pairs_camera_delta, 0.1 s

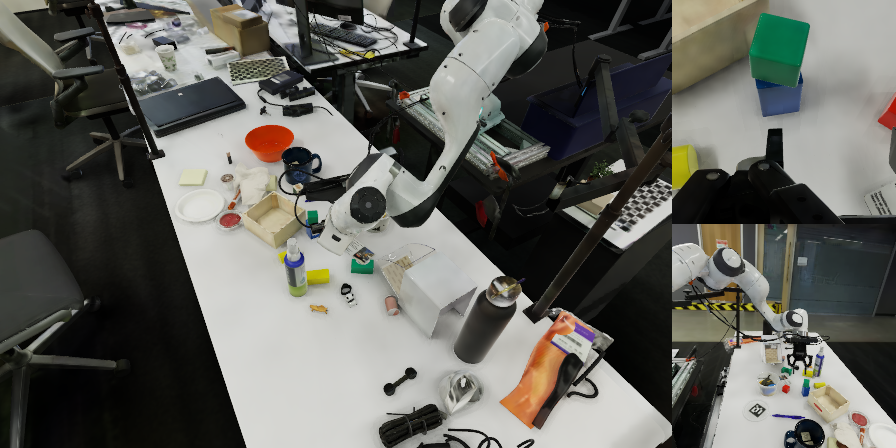R -17 8 1042, -24 13 96, 93 -24 26, 58. Camera 848, 0 -69 -73

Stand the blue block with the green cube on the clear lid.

position x=-13 y=+12 z=+6 rotation rx=+4.9 ry=-4.3 rz=-3.7 grip=-1
